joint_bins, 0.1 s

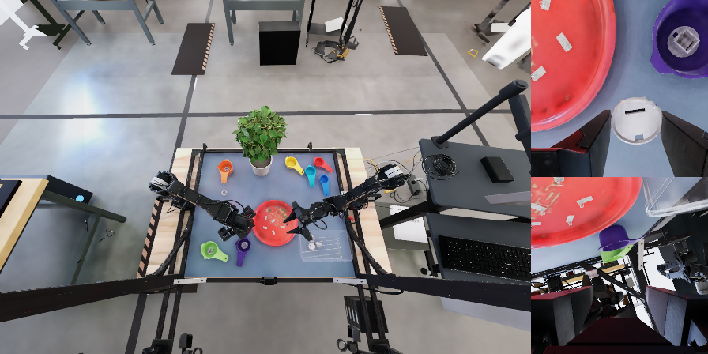R joints 20 84 28 34 0 19, -140 -84 140, -32 87 -38, -93 -21 30, 51. L joints -24 99 70 -50 -2 28, -132 134 104, -5 -22 -97, -63 76 -14, 32. Camera -301 19 1035, 43 0 -90, 0 -100 0

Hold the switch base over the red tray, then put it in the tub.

128 128 128 128 128 128 166 130 130 131 133 127 135 0
